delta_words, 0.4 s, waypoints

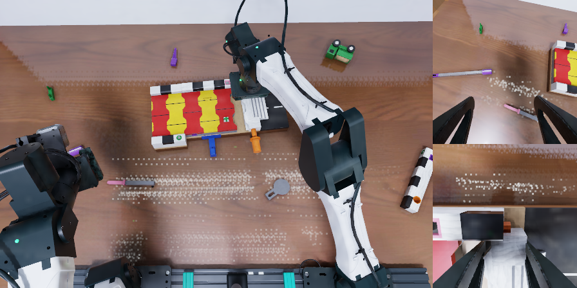R 69 745 435, -2 97 24, 99 -1 12, 40. L -306 582 191, -25 68 69, 94 1 33, 68. Camera 794, -2 93 35, 100 2 0

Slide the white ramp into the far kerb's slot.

R right 11 near 1 tipaway 0 close 2 L right 0 tipaway 0 close 1
